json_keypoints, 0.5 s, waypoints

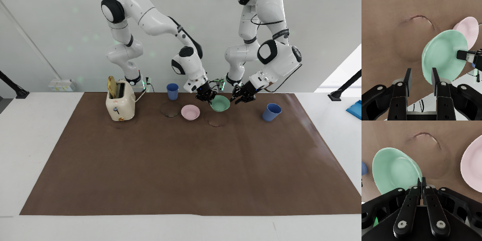R 372 149 118, 8 46 -89, -17 -87 -47, 4. L 396 278 158, -9 -45 -89, -17 -87 46, 33. Camera 993 -35 790, -59 1 -81, 0 100 1
{"right": {"points": [362.5, 93.8, 224.2, 374.6, 159.2, 123.6, 370.4, 138.4, 112.4]}, "left": {"points": [406.9, 331.4, 264.4, 391.5, 254.6, 169.8, 400.7, 300.7, 145.6]}}

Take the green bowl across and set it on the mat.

{"right": {"points": [363.5, 94.8, 223.6, 375.9, 157.8, 121.8, 372.5, 140.4, 112.6]}, "left": {"points": [404.4, 310.2, 224.6, 388.7, 233.9, 129.6, 397.2, 280.6, 105.5]}}
